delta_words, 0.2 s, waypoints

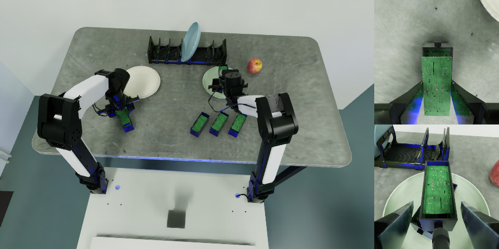R 191 842 674, -4 52 85, 100 0 5, 63. L -258 857 493, -5 100 2, 89 3 45, 35. Camera 920, 2 89 46, 100 -2 0

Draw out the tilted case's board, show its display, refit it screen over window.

R down 1 tipaway 0 open 1 L left 1 down 2 near 2 tipleft 1 close 35
